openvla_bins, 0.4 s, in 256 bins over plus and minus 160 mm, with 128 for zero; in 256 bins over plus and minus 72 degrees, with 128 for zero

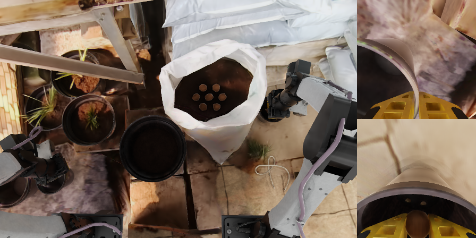R 344 -32 851, 0 25 97, -8 97 -25, 17. L -405 178 797, 3 26 96, 86 -50 11, 2. Camera 881, -1 -22 -97

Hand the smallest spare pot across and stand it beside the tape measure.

128 128 128 128 128 128 32 130 130 127 128 129 128 0
